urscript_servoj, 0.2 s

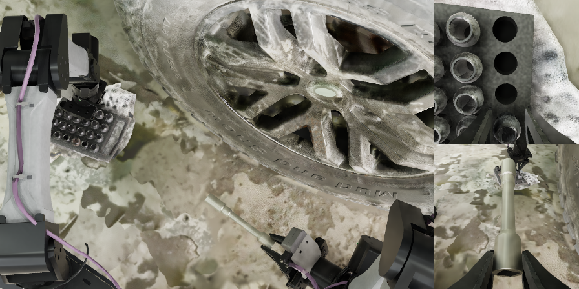R joints 8 151 37 54 -67 -59, 250 -38 220, 6 94 -33, 100 -6 1, 21. L joints 36 173 100 -11 -13 -67, 329 517 40, -5 24 -97, 97 23 0, 25. Camera 68 -33 1138, 30 19 -93, 54 -84 0
servoj([0.1438, 2.6339, 0.6425, 0.9444, -1.1750, -1.0244]) # right
rq_move(194) # right
servoj([0.6314, 3.0220, 1.7449, -0.1919, -0.2288, -1.1625]) # left
rq_move(183) # left

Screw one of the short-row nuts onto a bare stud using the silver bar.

rq_move(255) # right
servoj([0.6305, 3.0121, 1.7371, -0.1895, -0.2294, -1.1634]) # left
rq_move(184) # left
